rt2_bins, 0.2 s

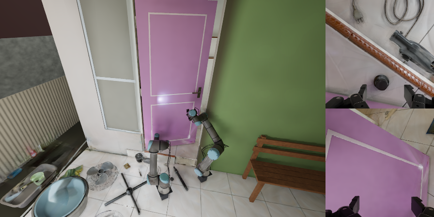R 366 -184 919, 71 -34 -62, -66 1 -75, 88. L 614 173 234, 14 0 -99, 0 100 0, 66. Camera -954 787 1932, 79 -36 -50, -40 -91 2

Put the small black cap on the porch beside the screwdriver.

0 128 128 128 128 128 128 0 131 126 120 129 120 128 63
